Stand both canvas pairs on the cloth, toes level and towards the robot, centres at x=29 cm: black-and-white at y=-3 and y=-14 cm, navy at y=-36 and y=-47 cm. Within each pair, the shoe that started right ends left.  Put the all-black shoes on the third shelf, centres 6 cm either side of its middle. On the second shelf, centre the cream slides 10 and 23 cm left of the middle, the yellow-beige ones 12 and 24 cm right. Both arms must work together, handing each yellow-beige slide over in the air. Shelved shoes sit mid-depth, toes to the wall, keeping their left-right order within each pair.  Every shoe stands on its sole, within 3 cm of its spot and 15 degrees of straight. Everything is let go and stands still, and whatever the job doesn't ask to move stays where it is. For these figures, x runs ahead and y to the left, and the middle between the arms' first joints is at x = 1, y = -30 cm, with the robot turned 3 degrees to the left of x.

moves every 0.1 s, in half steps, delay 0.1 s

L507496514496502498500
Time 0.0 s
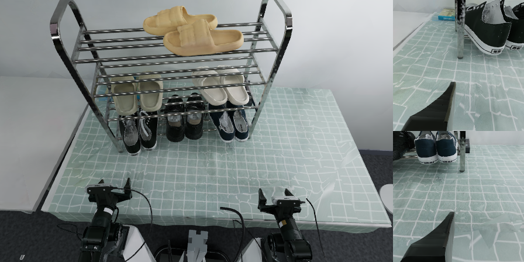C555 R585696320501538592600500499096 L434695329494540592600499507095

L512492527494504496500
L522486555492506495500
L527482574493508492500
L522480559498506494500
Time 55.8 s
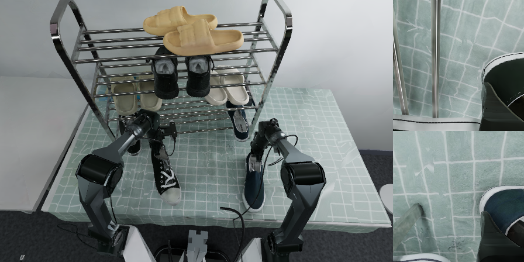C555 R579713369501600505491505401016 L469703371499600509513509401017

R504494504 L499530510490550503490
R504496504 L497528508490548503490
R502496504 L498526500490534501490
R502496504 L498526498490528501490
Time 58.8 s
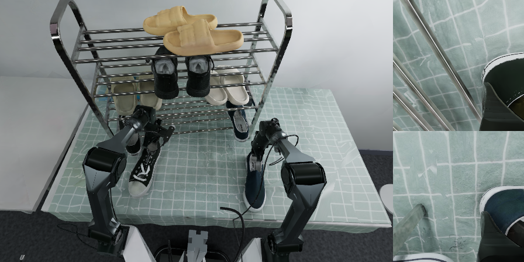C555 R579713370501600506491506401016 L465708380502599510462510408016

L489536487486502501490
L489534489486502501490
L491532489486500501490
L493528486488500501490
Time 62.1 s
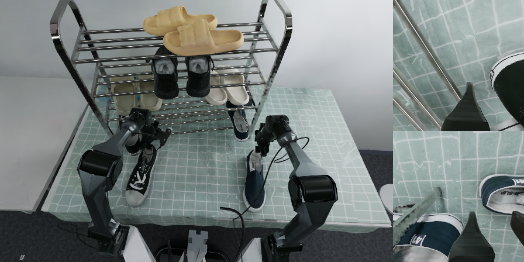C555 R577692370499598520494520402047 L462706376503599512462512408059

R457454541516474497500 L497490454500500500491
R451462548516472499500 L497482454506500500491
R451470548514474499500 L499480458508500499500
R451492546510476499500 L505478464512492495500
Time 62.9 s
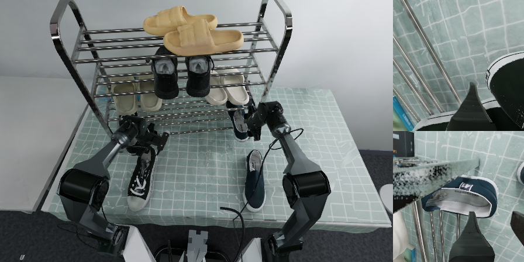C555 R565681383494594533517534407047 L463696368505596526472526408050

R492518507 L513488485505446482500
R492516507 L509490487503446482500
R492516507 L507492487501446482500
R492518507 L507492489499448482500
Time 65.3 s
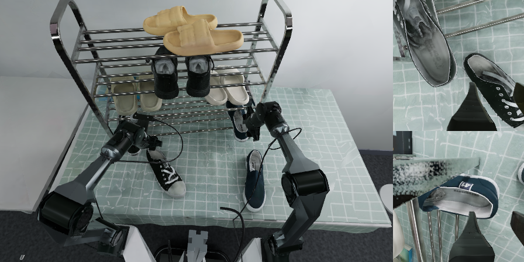C555 R565682383494594532517533407047 L462682361501593536600502493050

R496506504 L487506491497452486500
R496506502 L485508491495454488500
R498504500 L483508491495452488500
L481508491495452486500
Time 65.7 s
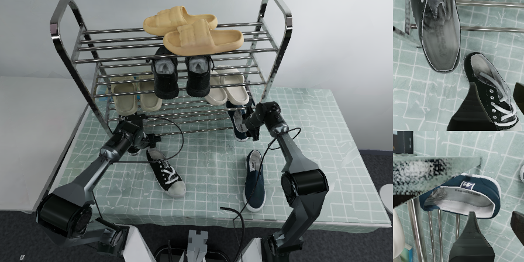C555 R564682384494594533518534408047 L461682361499593536598493520050

L481508493497452486500
L480508495497452486500
L478510496495450486500
L476510496495450488500
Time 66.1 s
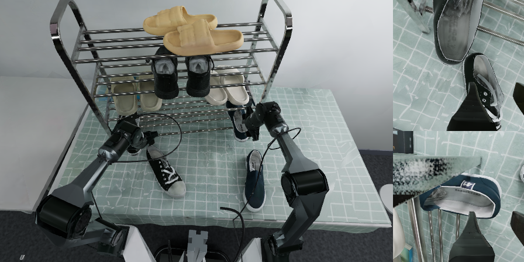C555 R564682384494594533518534408047 L458681361498593536588484545050

L476510496495450488500
L476510498495452488500
L476512498495452486500
L478512498495452486500
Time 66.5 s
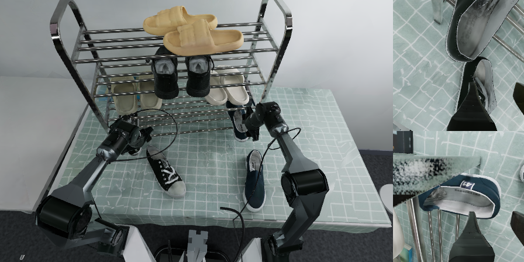C555 R565683383494594533518533407047 L455680361496593535571477567050

L478514498495450486500
L480514497495450486500
L478516498493450486500
L478518500493452486500
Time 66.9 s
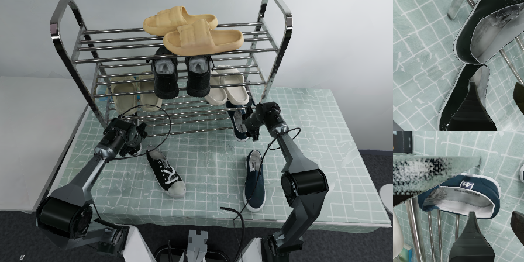C555 R565683383494594533518533407047 L452680362495594535547471583050

L476520500493452486500
L478524500493450486500
L480524499491450487500
L480524499491450485500
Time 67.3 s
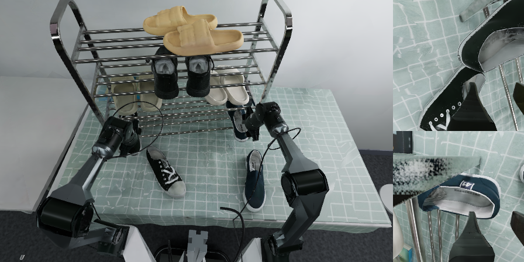C555 R565683383494594533518533407047 L448679363494594535520467592050

L480524499491452485500
L486526497491466491500
L488526497491468491500
L486526499491464489500
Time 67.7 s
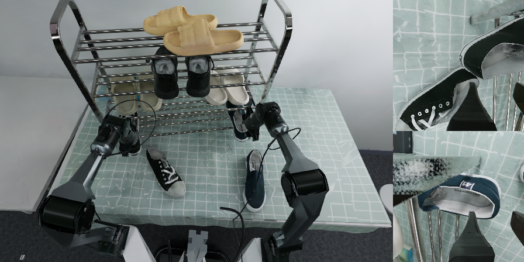C555 R565683383494594533518533407047 L446680363493594533497466594050

L488524497491472493500
L490524497489476493500
L492524497489478493500
L494524494490484495500
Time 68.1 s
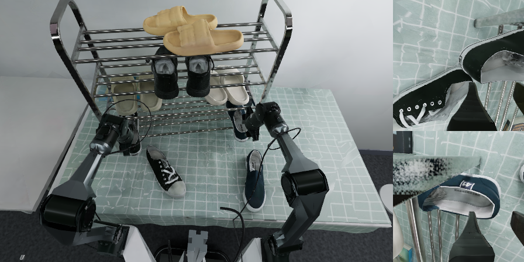C555 R565683383494594533518533407047 L444680364493594533482467592050

L496524494490490499500
L498524494490496501500
L498524494490498501500
L498524494490500501500
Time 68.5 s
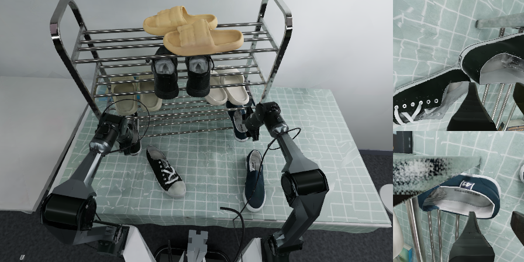C555 R565683383494594533518533407047 L444680364493594532478467592050

L498524494490500501500
L498522494490500501500
L497524492490500501500
L499524492490500501500
L500524494490500501500
L497524492490500501500
L497524492490500501500
L499524492490500501500
L497524492490500501500
L497524492490500501500
L497524492490500501500
L499524492490500501500
L499524492490500501500
L497522492490500501500
L499520492492500501500
L499520492492500501500
L497518492492500503500
L497520492492500503500
L499520492492500501500
L499518492492500501500
L499520492492500501500
L499520492492500501500
L500518494492500501500
L499518492492500501500
L499520492492500501500
L500518494492500503500
L500518494492500503500
L499518492492500501500
L498518494492500501500
L500518494492500501500
L500518494494500500500
L500516494494500500500
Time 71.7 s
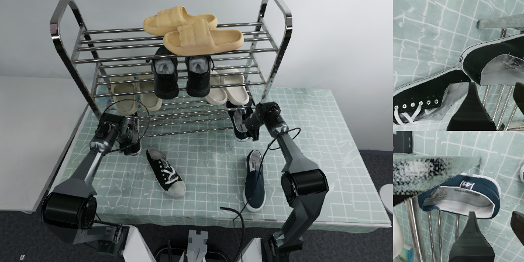C555 R565683383494594533518533407047 L444681364493595531477468592050

L500516494494500500500
L499518492492500501500
L499518492492500501500
L499518492492500501500
L499516492492500503500
L500516494494500502500
L500514494
L498514494
L498514494
L500512494
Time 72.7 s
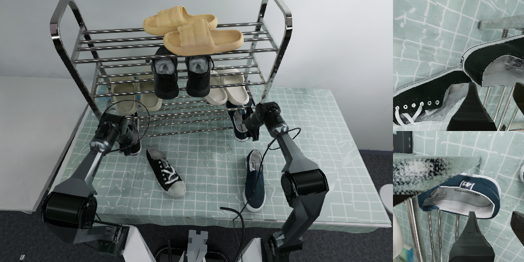C555 R565683383494594533518533407047 L443681364493595530477469592050

L500512496
L500512494
L500528498490502501500
L500546500486504499500
L502556498482504497500
L502558498480502495500
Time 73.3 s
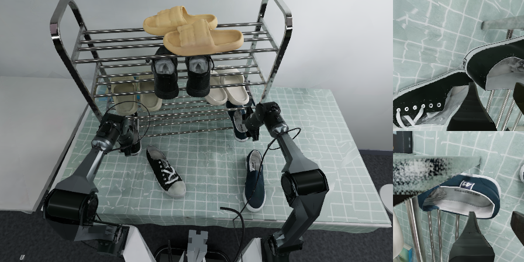C555 R565683383494594533518533407047 L444686364494597525477474594050

L500542500486502497500
L500536500488502497500
L500534498490502499500
L500534498490502499500
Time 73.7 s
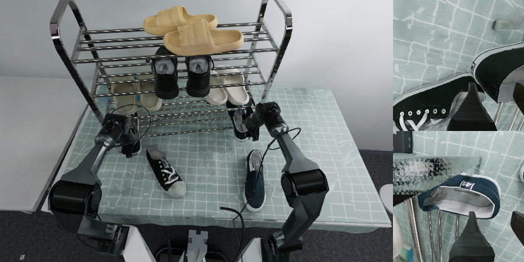C555 R565683383494594533518533407047 L444691364495598518477481596050

L500528498490502499500
L500526498492502499500
L500526498492502499500
L500526498490500499500
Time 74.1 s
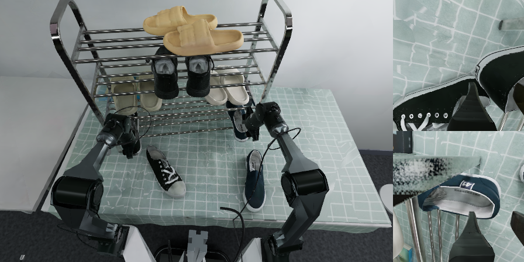C555 R565683383494594533518533407047 L444694363496599515477485596050

L500528498490500499500
L500524498492500499500
L500516500
L500510500
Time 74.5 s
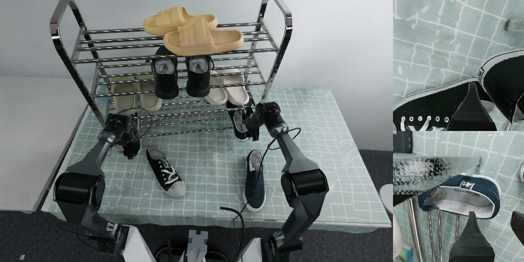C555 R565683383494594533518533407047 L444697363497599511477488597050

L500508500498502500460
L500508500498502500460
L500508500498502500465
L500506500498502500480
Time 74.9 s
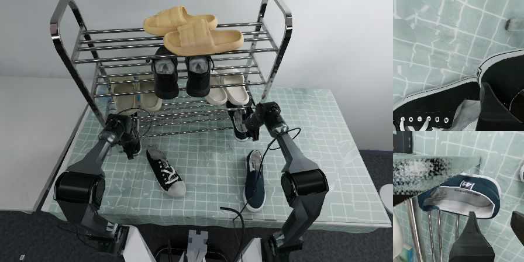C555 R565683383494594533518533407048 L444698362497600508476491597017

L498500504502502500484
L499496508504502500486
L499496508504502500488
L499496508504500500488
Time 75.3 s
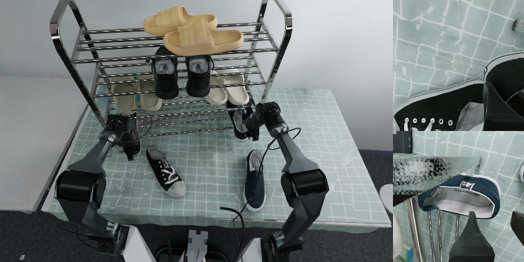C555 R565683383494594533518533407048 L444699362497600507477492597012

L499494508504500500488
L499494508
L499494508
L501494508
L499494508
L499494508
L501494508
L501494508
L499494508
L499494508
L499494508
L501494508
L499494508
L501494508
L505490480504504500490
L511486453502506500490
L511488429498516502490
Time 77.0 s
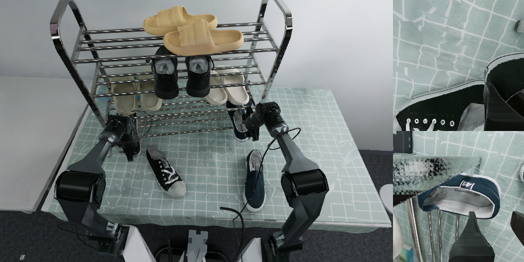C555 R564683383494594533518533407048 L444699358497600506477494597011

L508488419496526502490
L503492426496530502490
L489496429498532504490
L477498427500534506490
